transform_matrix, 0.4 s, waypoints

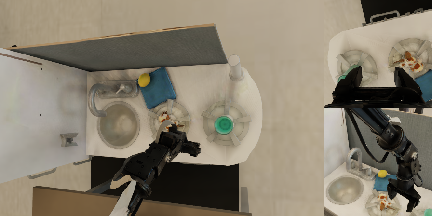R 275 -109 146, -1 -6 -100, 20 98 -6, 56. Camera 353 -245 732, 2 31 -95, 2 -95 -31
matrix: -0.979 0.204 -0.008 0.275 0.204 0.977 -0.064 -0.109 -0.005 -0.065 -0.998 0.146; gripper: 0.056

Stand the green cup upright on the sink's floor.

matrix: -0.840 0.416 0.348 0.287 0.362 0.908 -0.211 -0.158 -0.404 -0.051 -0.913 0.136
